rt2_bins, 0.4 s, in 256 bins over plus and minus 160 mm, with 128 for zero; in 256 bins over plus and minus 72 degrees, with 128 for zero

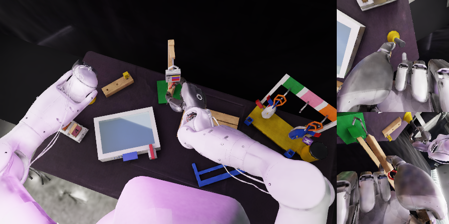R 545 127 202, 28 67 -69, -93 36 -3, 16, tips -47 -81 193, -46 -108 194, -27 -77 97, -7 -80 91, 11 -88 81. L 500 471 127, -16 47 -87, 94 33 0, 36, tips -50 72 194, -49 116 195, -27 77 97, -6 80 92, 12 87 83. Camera 179 28 1032, 32 10 -94, 28 -96 0

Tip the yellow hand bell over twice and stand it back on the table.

0 128 129 124 128 128 128 255 128 128 128 128 128 128 128 128 128 128 128 128 128 128 128 128 128 128 128 128 128 158 128 128 128 128 128 128 128 128 128 128 128 128 128 128 128
